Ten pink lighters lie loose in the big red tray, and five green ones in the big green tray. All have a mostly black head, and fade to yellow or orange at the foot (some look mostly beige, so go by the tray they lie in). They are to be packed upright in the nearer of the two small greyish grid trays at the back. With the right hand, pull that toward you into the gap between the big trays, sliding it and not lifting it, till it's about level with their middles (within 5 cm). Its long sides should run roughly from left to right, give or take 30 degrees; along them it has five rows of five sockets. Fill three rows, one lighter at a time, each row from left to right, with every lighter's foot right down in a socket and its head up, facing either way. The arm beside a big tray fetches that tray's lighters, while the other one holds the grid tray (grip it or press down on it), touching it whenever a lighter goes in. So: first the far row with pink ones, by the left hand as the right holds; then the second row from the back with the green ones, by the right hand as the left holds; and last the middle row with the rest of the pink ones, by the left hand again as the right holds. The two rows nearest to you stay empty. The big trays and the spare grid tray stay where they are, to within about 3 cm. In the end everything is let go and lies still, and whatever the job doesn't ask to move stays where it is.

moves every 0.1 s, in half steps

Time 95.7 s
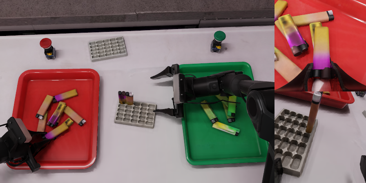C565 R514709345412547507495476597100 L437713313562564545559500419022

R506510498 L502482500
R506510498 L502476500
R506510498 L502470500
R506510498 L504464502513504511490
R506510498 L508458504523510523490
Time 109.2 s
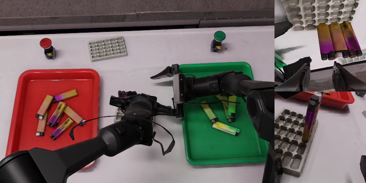C565 R514709345412546507495476597100 L506690335503577564402490517030

R506510498 L478462469505486474500
R506510498 L471474476504482460500
R506510498 L473480483506480454500
R506510498 L471484484503480452500
R506510498 L465486488501478452500
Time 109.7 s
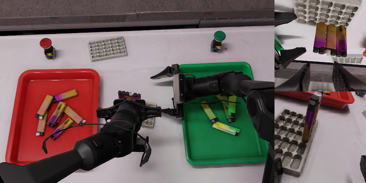C565 R514709345412546507495476597100 L500685329513573567401515503030

R506510498 L459490488496478454500
R506510498 L457494488494476454500
R506510498 L453500485492476454500
R506510498 L451502485490476455500
R506510498 L447506483488474455500
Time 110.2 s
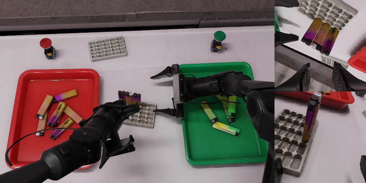C565 R514709345412546507495476597100 L490683327524569568411544486030

R506510498 L447508483484474457500
R506510498 L445512481482472457500
R506510498 L445514481482472459500
R506510498 L445518481480470459500
R506510498 L447520481478470459500
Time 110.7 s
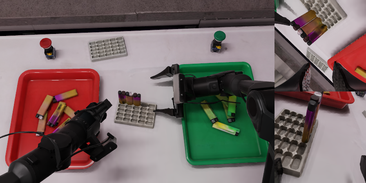C565 R514709345412546507495476597100 L478683324529568567429563467030

R506510498 L447522479478468459500
R506510498 L449524479478468461500
R506510498 L449526479476466459500
R506510498 L451528481476464459500
R506510498 L453528481476464457500
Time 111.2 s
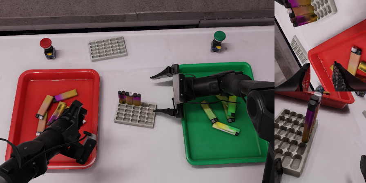C565 R514709345412546507495476597100 L465686320530568567458573446030

R506510498 L457528482476464457500
R506510498 L459528482476464459500
R506510498 L461528482476466459500
R506510498 L463530482474464459500
R506510498 L465530480474464459500
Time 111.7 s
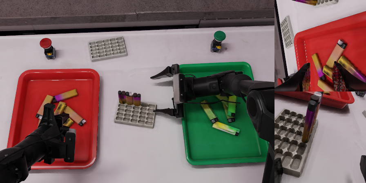C565 R514709345412546507495476597100 L454689318529568567491572431030

R506510498 L467532480474464459500
R506510498 L469532482474464459500
R506510498 L471532484474464459500
R506510498 L473530485472464458500
R506510498 L475532485472464456500
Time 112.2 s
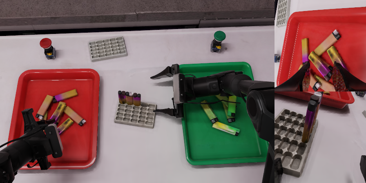C565 R514709345412546507495476597100 L446692315528569566521563425030

R506510498 L477534483470464456500
R506510498 L481536485470464454500
R506510498 L483538485468464454500
R506510498 L485538485468464454500
R506510498 L487536485469466452500
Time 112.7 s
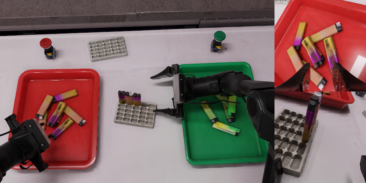C565 R514709345412546507495476597100 L439695313529572563554542427030

R506510498 L491534487469466452500
R506510498 L495534488469466450500
R506510498 L496530492469468450500
R506510498 L498526496471470450500
R506510498 L504518498478478461500
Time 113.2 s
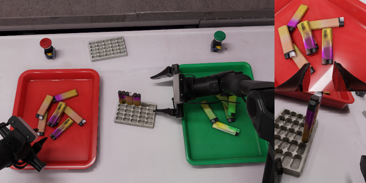C565 R514709345412546507495476597100 L435700311534574557575516435030

R506510498 L508518500480482465500
R506510498 L510520503480484467500
R506510498 L510524503478482465500
R506510498 L512520503482486469500
R506510498 L512514503487490475500
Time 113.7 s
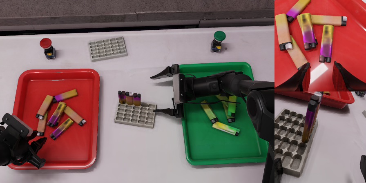C565 R514709345412546507495476597100 L435703311538576553581500441030

R506510498 L514508503493492480500
R506510498 L514506501495494482500
R506510498 L514506501495494484500
R506510498 L516506501495494484500
R506510498 L512504503497496486500
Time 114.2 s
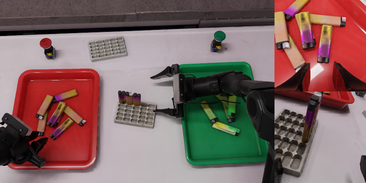C565 R514709345412546507495476597100 L435704311541575552582495442030

R506510498 L510500503499496490500
R506510498 L506500500
R506510498
R506510498
R506510498
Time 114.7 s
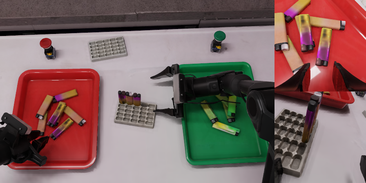C565 R514709345412546507495476597100 L436704311543574552583492444030

R506510498
R506510498
R506510498 L512514507502510504504
R506510498 L521526517505518510500
R506510498 L517520517505516510500
R506510498 L509522519507514512500
R506510498 L505524520507512514500
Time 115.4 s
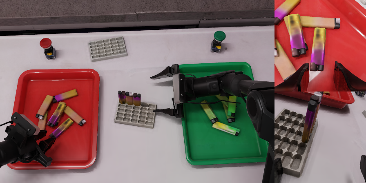C565 R514709345412546507495476597100 L440708313545574550577495437033

R506510498 L505524520507512516500
R506510498 L501514518507508512500
R506510498 L499512516504506508500
R506510498 L499512514502506506500
R506510498 L501514512500506506500
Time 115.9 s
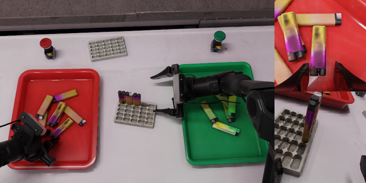C565 R514709345412546507495476597100 L441712314544576548574499433033

R506510498 L501514512500506506500
R506510498 L501512512500506504500
R506510498 L499512512500506504500
R506510498 L499506510500504504500
R506510498 L500502506
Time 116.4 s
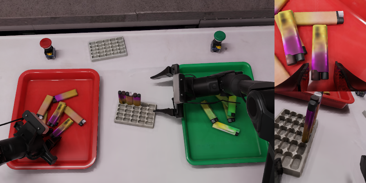C565 R514709345412546507495476597100 L442714316545576547573499432033

R506510498
R506510498
R506510498
R506510498
R506510498
R506510498
R506510498 L496502500
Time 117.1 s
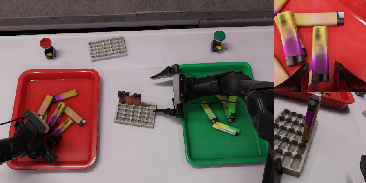C565 R514709345412546507495476597100 L442714316545576546573499431033

R506510498
R506510498
R506510498
R506510498
R506510498 L498502500500500502493
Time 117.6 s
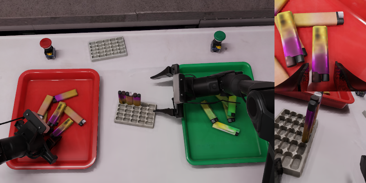C565 R514709345412546507495476597100 L442715316545577546572499431032

R506510498 L498502500500500502493
R506510498 L498502498500500502486
R506510498 L500502496500500500486
R506510498 L500502496500500500487
R506510498 L500502496500500500487
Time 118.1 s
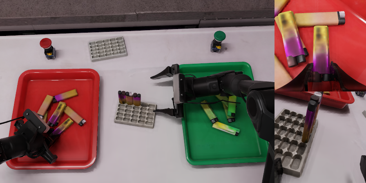C565 R514709345412546507495476597100 L441715316544577546572500431022

R506510498 L500502498500500500493
R506510498 L500502498500500500493
R506510498 L500492498500500500493
R506510498 L500484498
R506510498 L500478498
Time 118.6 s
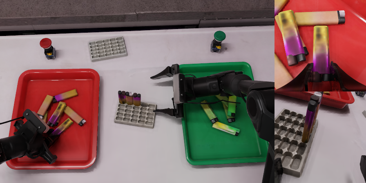C565 R514709345412546507495476597100 L441714316544578545572500431022

R506510498 L502472498
R506510498 L508460504512508507490
R506510498 L514448509523516515490
R506510498 L518450509529524524490
R506510498 L520456507529528528490
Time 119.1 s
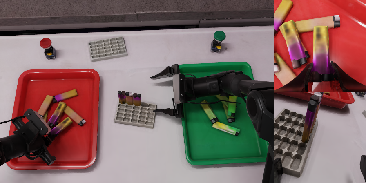C565 R514709345412546507495476597100 L442709316539578548566513426022

R506510498 L522460509529530528490
R506510498 L523460511529530528490
R506510498 L525460511529530528490
R506510498 L525458511529530528490
R506510498 L527458511529530528490
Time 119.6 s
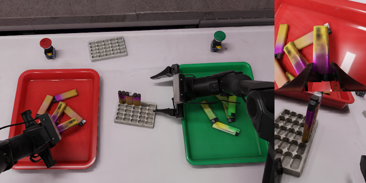C565 R514709345412546507495476597100 L445704316534578553545536418022

R506510498 L529458514529530528490
R506510498 L531458514529530528490
R506510498 L531458514529530526490
R506510498 L533456516529530526490
R506510498 L537454516529530526490
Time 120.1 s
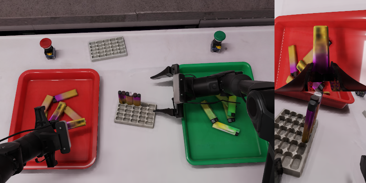C565 R514709345412546507495476597100 L451698317531575558516556419022

R506510498 L539452518529532528490
R506510498 L541450520529532526490
R506510498 L545448522529532526490
R506510498 L547446523531532528490
R506510498 L549446523531532528490
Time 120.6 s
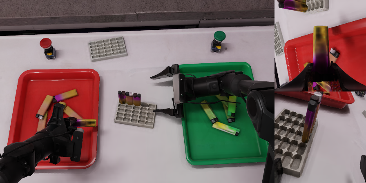C565 R514709345412546507495476597100 L460693318531573561481568429022

R506510498 L549446523531532528490
R506510498 L551446523529530526490
R506510498 L553444523529530526490
R506510498 L555446523531530528490
R506510498 L557448523530530532490
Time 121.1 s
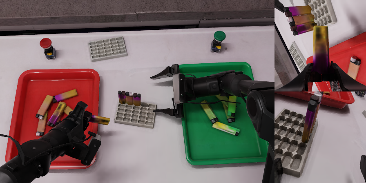C565 R514709345412546507495476597100 L471686320533569565454572448022

R506510498 L557452525530530534490
R506510498 L557454525528528534490
R506510498 L557456523528526534490
R506510498 L557456523528526534490
R506510498 L557458521528526534490
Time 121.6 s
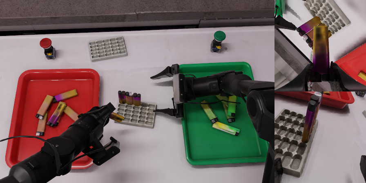C565 R514709345412546507495476597100 L483682322532566567428563472022

R506510498 L559458523528526536490
R506510498 L559458523528522536490
R506510498 L559458523528522538490
R506510498 L555460521526520537490
R506510498 L555462521526520539490
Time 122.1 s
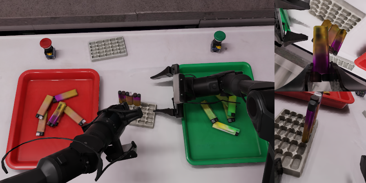C565 R514709345412546507495476597100 L495680324528566570410544494022

R506510498 L551464523526518541490
R506510498 L549464523526518541490
R506510498 L543464524524516541490
R506510498 L539464524524514541490
R506510498 L525464519520508529490
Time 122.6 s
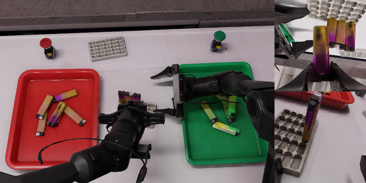C565 R514709345412546507495476597100 L504682326518567572402516510022

R506510498 L519464519518508529490
R506510498 L517462521518508529490
R506510498 L515460521519506527490
R506510498 L511462521517504521490
R506510498 L507464522515502519490
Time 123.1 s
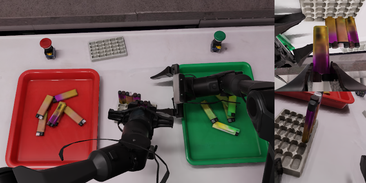C565 R514709345412546507495476597100 L508684327510567573401497516022

R506510498 L507464524515502517490
R506510498 L507464524515502517490
R506510498 L505462522515502515490
R506510498 L503456520516500509490
R506510498 L499452518516500505490
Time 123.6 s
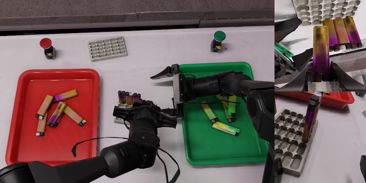C565 R514709345412546507495476597100 L509687329504568573403487518022

R506510498 L499448516514500501490
R506510498 L499446514514500499490
R506510498 L499446516514498499490
R506510498 L497446516516498499490
R506510498 L499452514514500499490
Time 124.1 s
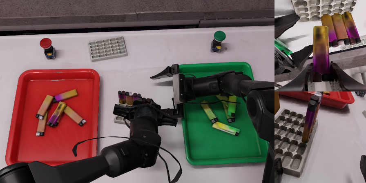C565 R514709345412546507495476597100 L509684330503566575403485517022

R506510498 L500464508510500497490
R506510498 L500476506506500496490
R506510498 L500488502
R506510498 L500496500
R506510498
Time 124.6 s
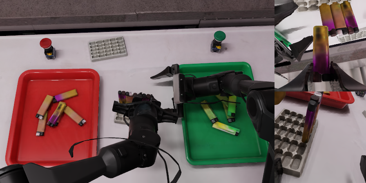C565 R514709345412546507495476597100 L509681331504563577402486517022

R506510498
R506510498
R506510498 L502512502
R506510498 L502522504
R506510498 L502534506
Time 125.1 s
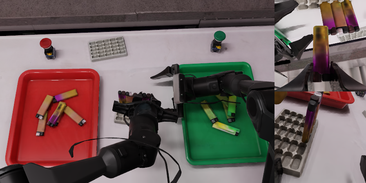C565 R514709345412546507495476597100 L509680331504562578402487516022

R506510498 L504544506
R506510498 L504554506
R506510498 L502556506
R506510498 L502556506
R506510498 L500556506
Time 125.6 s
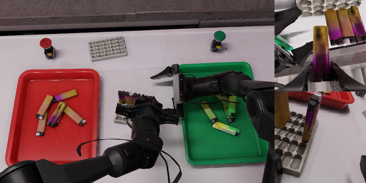C565 R514709345412546507495476597100 L511687332505562578402487517022

R506510498 L501552514
R506510498 L501546518
R506510498 L501538518
R506510498 L501526516
R506510498 L501520516
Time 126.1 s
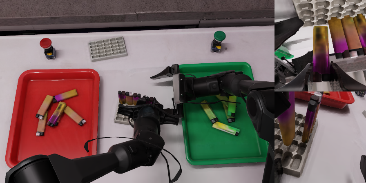C565 R514709345412546507495476597100 L512693334505563578403486518022

R506510498 L497518518
R506510498 L495518520
R506510498 L495518522
R506510498 L495516520
R506510498 L495514514
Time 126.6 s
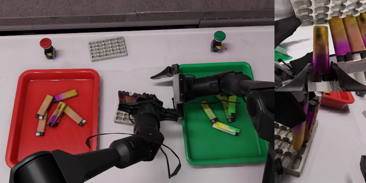C565 R514709345412546507495476597100 L512695337505563578403486518022

R506510498 L496510508
R506510498 L496510504
R506510498 L496510504
R506510498 L496510504
R506510498 L496508504
R506510498 L498504502
